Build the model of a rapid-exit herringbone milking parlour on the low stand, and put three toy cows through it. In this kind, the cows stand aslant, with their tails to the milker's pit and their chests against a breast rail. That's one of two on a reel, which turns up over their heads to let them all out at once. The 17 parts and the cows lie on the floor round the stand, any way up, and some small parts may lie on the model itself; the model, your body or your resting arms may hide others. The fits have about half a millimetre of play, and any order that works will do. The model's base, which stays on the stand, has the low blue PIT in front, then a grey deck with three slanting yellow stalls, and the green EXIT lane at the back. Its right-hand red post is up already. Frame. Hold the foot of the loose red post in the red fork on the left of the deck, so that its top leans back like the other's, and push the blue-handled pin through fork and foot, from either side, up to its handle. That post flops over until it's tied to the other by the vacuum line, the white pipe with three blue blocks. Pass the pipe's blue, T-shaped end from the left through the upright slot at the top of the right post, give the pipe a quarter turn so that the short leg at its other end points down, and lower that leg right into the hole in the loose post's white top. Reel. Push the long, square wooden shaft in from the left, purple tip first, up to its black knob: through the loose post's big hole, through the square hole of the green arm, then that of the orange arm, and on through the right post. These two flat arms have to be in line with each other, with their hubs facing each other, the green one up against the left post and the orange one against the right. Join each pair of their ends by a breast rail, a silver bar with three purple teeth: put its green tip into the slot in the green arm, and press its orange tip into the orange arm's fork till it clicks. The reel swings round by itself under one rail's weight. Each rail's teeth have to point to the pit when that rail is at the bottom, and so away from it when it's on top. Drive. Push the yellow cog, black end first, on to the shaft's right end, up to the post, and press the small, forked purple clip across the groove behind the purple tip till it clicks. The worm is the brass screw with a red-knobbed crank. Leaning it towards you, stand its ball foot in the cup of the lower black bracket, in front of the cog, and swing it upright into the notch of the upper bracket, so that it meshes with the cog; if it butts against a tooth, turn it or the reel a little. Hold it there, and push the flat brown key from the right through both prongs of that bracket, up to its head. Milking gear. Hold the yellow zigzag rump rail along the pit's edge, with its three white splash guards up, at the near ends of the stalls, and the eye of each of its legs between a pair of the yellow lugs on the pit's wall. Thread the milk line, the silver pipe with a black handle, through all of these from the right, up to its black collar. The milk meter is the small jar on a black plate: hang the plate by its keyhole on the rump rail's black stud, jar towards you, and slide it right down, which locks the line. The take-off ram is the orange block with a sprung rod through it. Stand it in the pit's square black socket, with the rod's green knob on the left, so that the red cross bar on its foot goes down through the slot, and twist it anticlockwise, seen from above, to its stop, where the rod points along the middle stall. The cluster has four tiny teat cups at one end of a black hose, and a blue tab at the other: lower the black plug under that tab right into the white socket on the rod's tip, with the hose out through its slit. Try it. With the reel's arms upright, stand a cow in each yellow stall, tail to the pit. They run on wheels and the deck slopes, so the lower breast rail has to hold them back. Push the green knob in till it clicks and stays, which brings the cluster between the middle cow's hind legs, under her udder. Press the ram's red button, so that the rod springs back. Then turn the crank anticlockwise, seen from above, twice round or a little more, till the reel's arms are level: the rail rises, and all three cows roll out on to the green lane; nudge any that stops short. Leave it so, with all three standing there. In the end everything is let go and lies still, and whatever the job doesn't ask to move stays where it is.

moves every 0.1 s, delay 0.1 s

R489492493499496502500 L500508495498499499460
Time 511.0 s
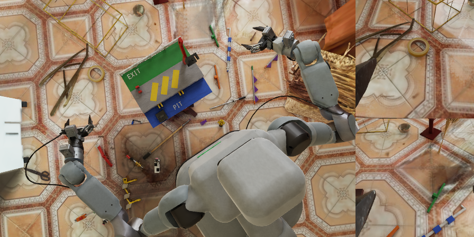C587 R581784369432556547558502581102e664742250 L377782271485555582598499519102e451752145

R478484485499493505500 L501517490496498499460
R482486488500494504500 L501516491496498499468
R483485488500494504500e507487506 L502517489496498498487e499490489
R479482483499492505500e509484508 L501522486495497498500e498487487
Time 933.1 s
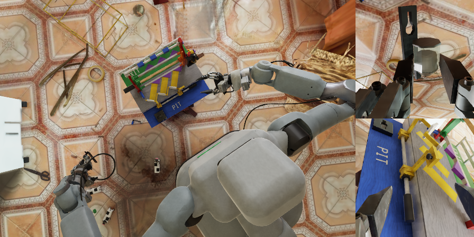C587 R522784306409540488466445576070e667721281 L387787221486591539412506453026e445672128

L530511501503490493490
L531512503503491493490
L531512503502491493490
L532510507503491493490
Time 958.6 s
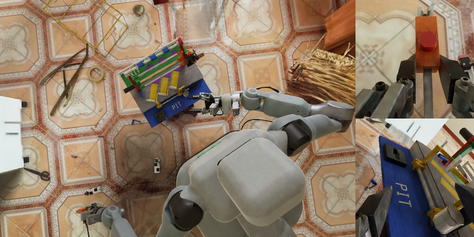C587 R509790283403524495481438576070e663741263 L365842139431571488487504599022e469722112

R490504485501502504500 L516483522499510499490
R489505480500501504500 L519480527499512499490
R494504486 L513487518500507500490
R495504489499501502500 L513488517500507499490e508490495
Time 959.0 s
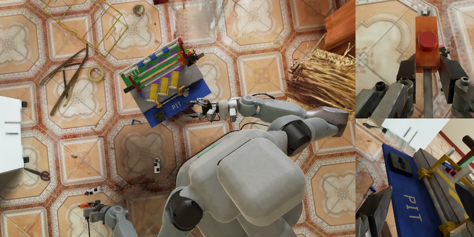C587 R505791277402519497486436576070e661746258 L371836147430572496500505600022e470714109

R494504487500501503500 L516483521499510499490
R493505484500501503500 L520480524499512499490
R496504490 L514488516500508500490
R499502495 L514488515500507500490
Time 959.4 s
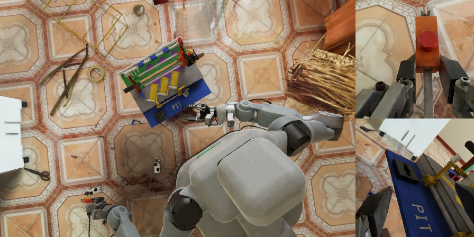C587 R503792273401515499489435575070e659749254 L376829156431572505514507599022e472708107

L518484520499510499490
L521481525499512499490
L513488514500507500490
L514489513500507499490e510492496
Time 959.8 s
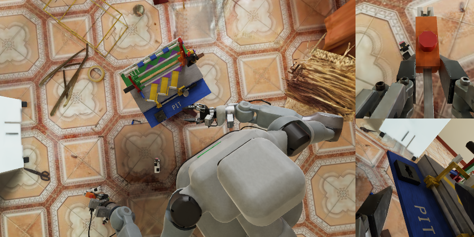C587 R503793272401515499489435576070e659749253 L382823164433573514528508596022e474702106

L518485519499511499490
L518483522499512499490
L519483521499512499490
L520483520499513499490e518491495
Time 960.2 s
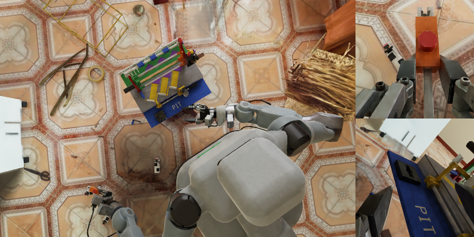C587 R503793272401515499489435576070e659749253 L389818172437574523543508590022e477697105

L522484521499515499490e522494494
L521483522499515500490
L522484521499516499490
L523486520499518498490e518495496
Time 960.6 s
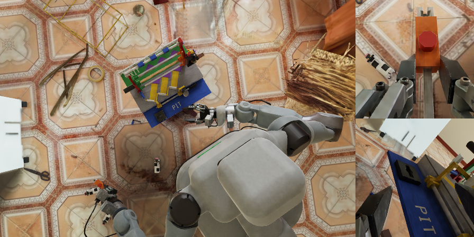C587 R503793272401515499489435576070e659749253 L398811181445575535562509578022e483692103

L522487518498518499490e522502495
L519485521500517500490
L520484525500517499490
L520486523499517499490e510504498
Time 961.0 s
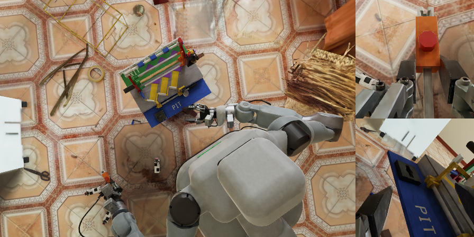C587 R503793272401515499489435576070e659749253 L407806190458577547581509558022e488690102

L520485525500517500490e514513497
L516483525502515500490
L517483526501516500490
L517484526501516500490e500511500
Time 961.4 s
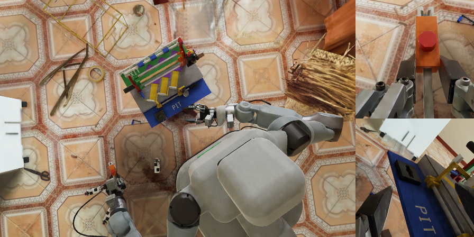C587 R503793272401515499489435576070e659749253 L416800200472578556593508536022e489691102

L517484527501515500490e501518499
L513482528502514500490
L515483529502515500490
L515485527502515500490e487511502
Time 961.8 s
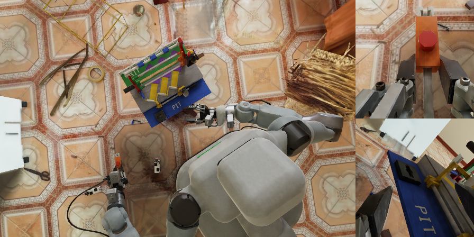C587 R503793272401515499489435576070e659749253 L423794212486577562599507514022e486694103

L518487527501515499490e486515503
L516487529502514500490
L518490529502515500490
L519493528501515499490
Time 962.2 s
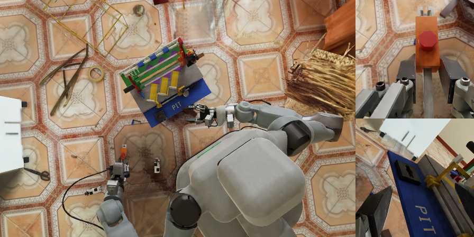C587 R503793272401515499489435576070e659749253 L431789223501576565600505492022e478698105

L519494528501515499490
L519496527502515499490e469508513
L520498527501515499490e468508515
L520500527501515499490
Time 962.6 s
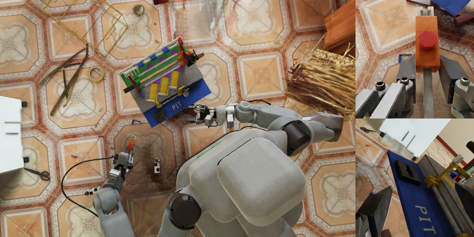C587 R503793272401515499489435576070e659749253 L440787235517575564595504470022e464699110

L521500526501515499490
L521502525501515498490
L521503525501515498490
L520504524500514499490
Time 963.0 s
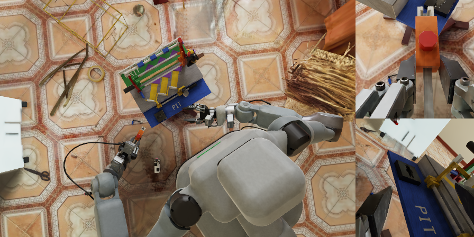C587 R503793272401515499489435576070e659749253 L450787246533574559586502449022e449699120

L521505524500514499490
L522505525500515498490
L521506524500514498490
L519507523500513499490
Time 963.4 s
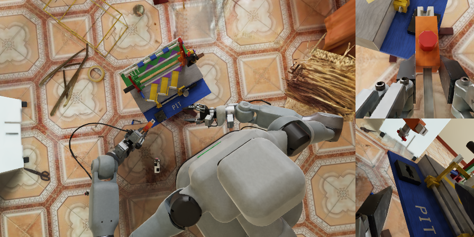C587 R503793272401515499489435576070e659749253 L460789257547572551573501431022e434698135

L511505513500508499490
L509505510500506499490
L510506511500507499490
L511505512500508499490
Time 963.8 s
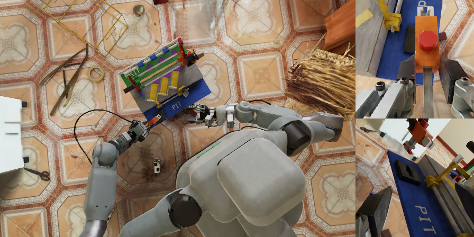C587 R503793272401515499489435576070e659749253 L465790263553572545564500423022e426696147

L507505509500506500490
L506504507500504500490
L505503506500503499490
L504502505500503499490
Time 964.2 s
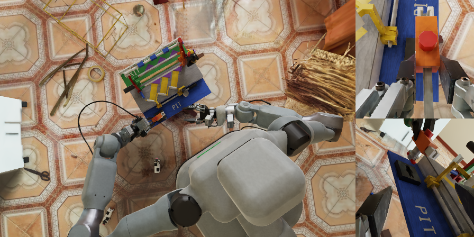C587 R503793272401515499489435576070e659749253 L469792267558571539556500417022e421695157

L503502504500503500490
L504502505500503500490e496495514
L504502505e496495514
L501502504500502500490
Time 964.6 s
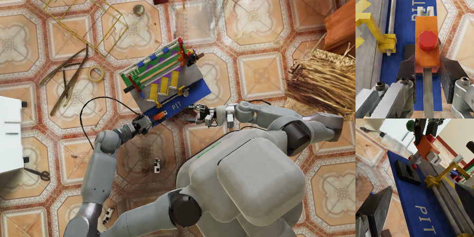C587 R503793272401515499489435576070e659749253 L472793269561571537552499415022e419695162

hold
hold
hold
hold
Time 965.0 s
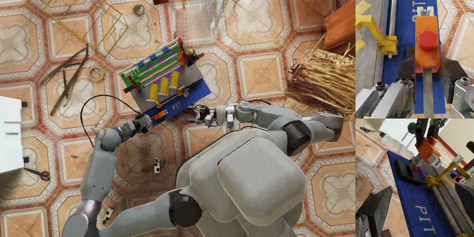C587 R503793272401515499489435576070e659749253 L472793270561571536551499414022e419694165

hold
L500502500
L500505501
L500508501
L501506500
L501503499
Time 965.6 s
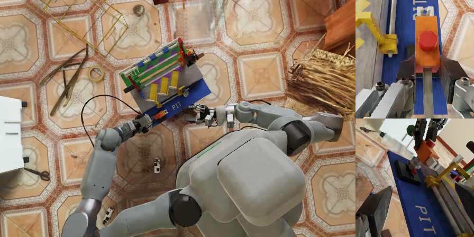C587 R503793272401515499489435576070e659749253 L472795270561570536551499414022e418694166

hold
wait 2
L501501500501500501490
hold
hold
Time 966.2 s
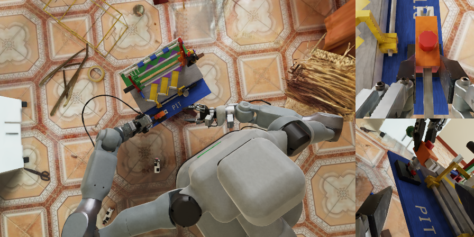C587 R503793272401515499489435576070e659749253 L472795271561571536551500414022e418694166

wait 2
L499501500
L499502500
L499504500
L499505500
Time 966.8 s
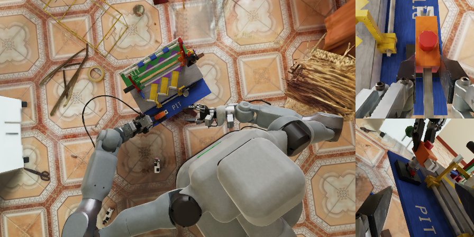C587 R503793272401515499489435576070e659749253 L472796270561571536551500414022e418694165

L500505500
L501505501
L500504500
L500502500
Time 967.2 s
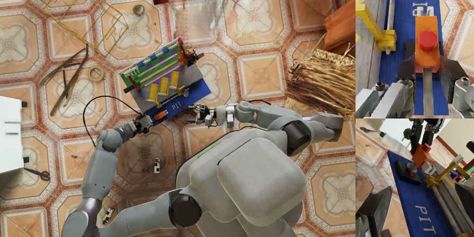C587 R503793272401515499489435576070e659749253 L472797270561571537551501414022e418695166

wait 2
L500504500
L500506500
L500504500
hold
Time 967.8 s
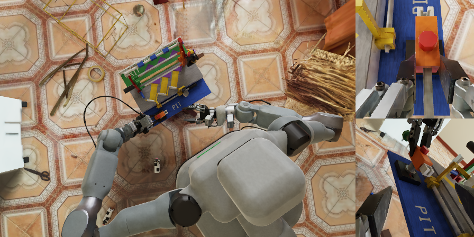C587 R503793272401515499489435576070e659749253 L472799270561571537551501414022e418695166

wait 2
L500501500500493500490
L501501499500486500490
L501501499500482500490
L501501499500482500490
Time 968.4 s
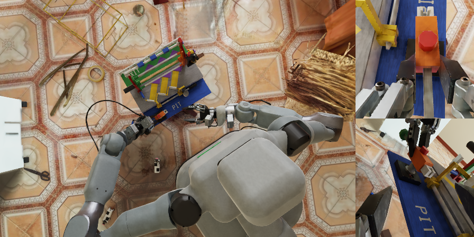C587 R503793272401515499489435576070e659749253 L472799270556570544562500421022e420696161

L501501499500483500490
L501501499500483500490
L501501500500482500490
L501501500500482501490
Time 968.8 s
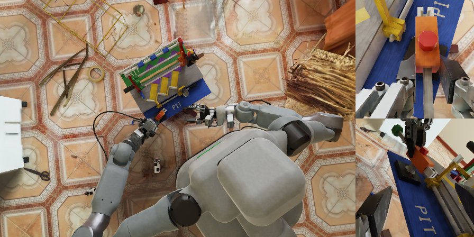C587 R503793272401515499489435576070e659749253 L473799270543570557580500440022e423697152

L501501500500483501490
L501501500500483501490
L501501500500483501490
L501501500500484500490
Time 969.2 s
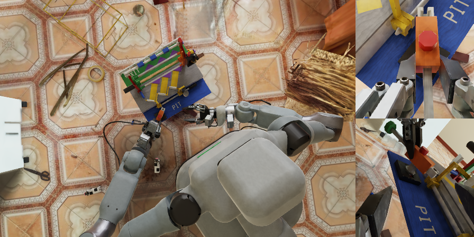C587 R503793272401515499489435576070e659749253 L473799269527571566593500462022e425697148

L500501501500484500490
L500501501500483501490
L500501501500487501490e490498521
L500501501500491500490e490496521
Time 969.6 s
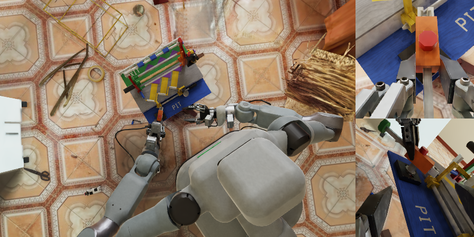C587 R503793272401515499489435576070e659749253 L474799269510571570599500486022e424698150

L499501501500496500490
hold
hold
hold
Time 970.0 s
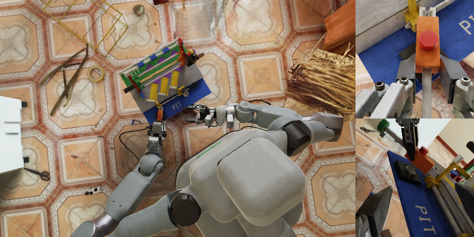C587 R503793272401515499489435576070e659749253 L474799269506570571600500492022e422697155

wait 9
L499501501500500501514
L499501501500500501509
L499500501500500500507
hold
hold
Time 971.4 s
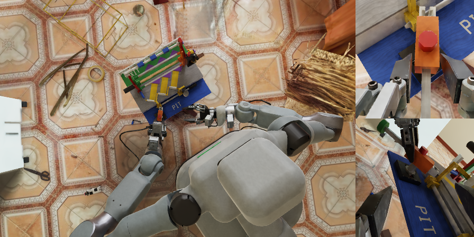C587 R503793272401515499489435576070e659749253 L474799269506571571600500491030e422697155

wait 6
L500494494
L499488488
L501485485
L501484485
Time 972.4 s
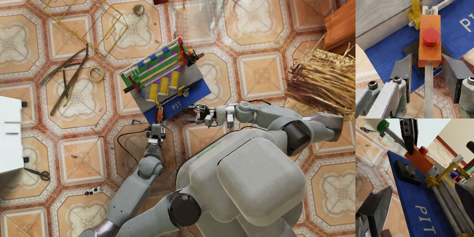C587 R503793272401515499489435576070e659749253 L472796266505571570600501492030e426697146

L490487485
L481491486
L477494488
L486497494
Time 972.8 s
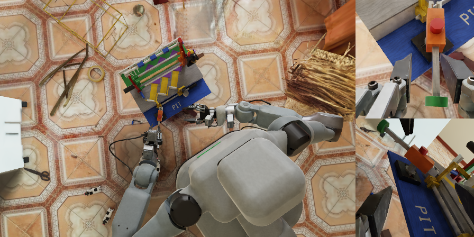C587 R503793272401515499489435576070e659749253 L468792260506571571600500491030e439698129

L489498495
L489498493
L487498493
L490499494
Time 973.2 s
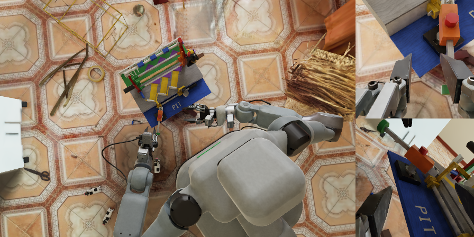C587 R503793272401515499489435576070e659749253 L463790257506570571600500492030e445698123

L493499495
L494500495
L494500495
L494500495
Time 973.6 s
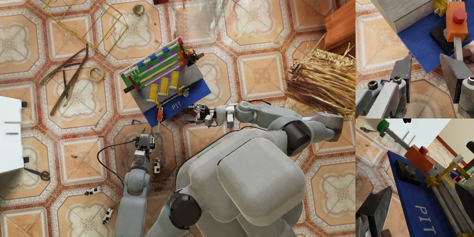C587 R503793272401515499489435576070e659749253 L460789255506570571600500492030e449698119

L494500496
L497501497
L499501498
hold
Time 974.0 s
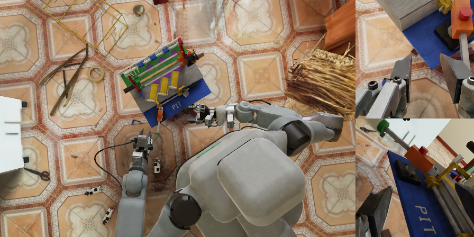C587 R503793272401515499489435576070e659749253 L458789254505570571600500492030e451698118

hold
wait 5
L494510500500500500528
L488519501500500500528
L483527500499500500519
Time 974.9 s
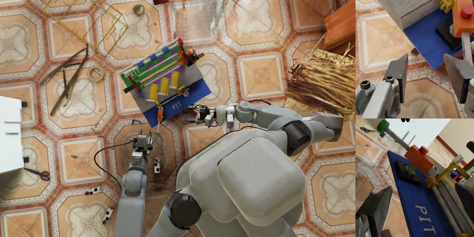C587 R503793272401515499489435576070e659749253 L457791255506570571600500492046e449698119

L481530500500500500505
L479531499
L479532497
L487520498
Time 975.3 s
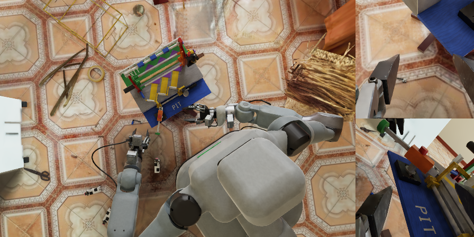C587 R503793272401515499489435576070e659749253 L450802255506570572600500491057e442698126

L489517498
L489517500
L487520498499501500500
L492512498
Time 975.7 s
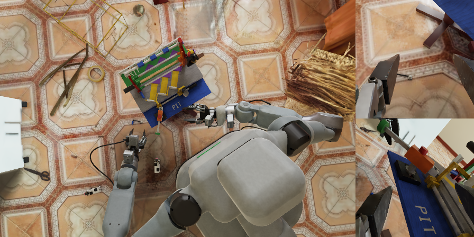C587 R503793272401515499489435576070e659749253 L445810255506570571600500491057e437697131

L494509498
L495509499
L494510499
L495508499500501499500
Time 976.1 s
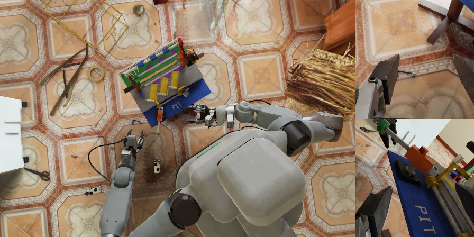C587 R503793272401515499489435576070e659749253 L442813254507570571600500491057e434697135

L496507499
L495508499
L496507499
L496507499
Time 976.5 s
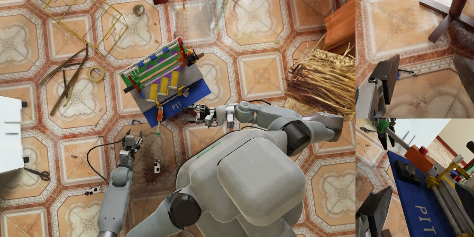C587 R503793272401515499489435576070e659749253 L440816254508570571599499490057e432697137

L499504500
hold
hold
hold
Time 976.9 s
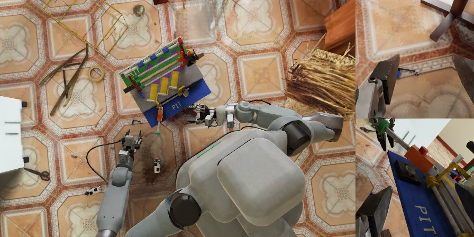C587 R503793272401515499489435576070e659749253 L439817254508570571599499490057e431697138

L497501499e500500500
L487502495500499502500e503501496
L471503490500498504500e507502491
L458504484500496505500e511504486
L448506479500495506500e514507483
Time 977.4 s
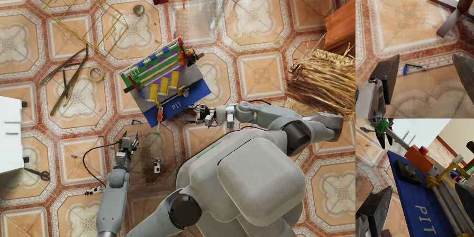C587 R503793272401515499489435576070e659749253 L432818251505570571600502491057e433698136

L445509473500494506500e516511481
L444513469500493506500e519517480
L449518467500493505500e521524481
L456523468500494503500e521531484
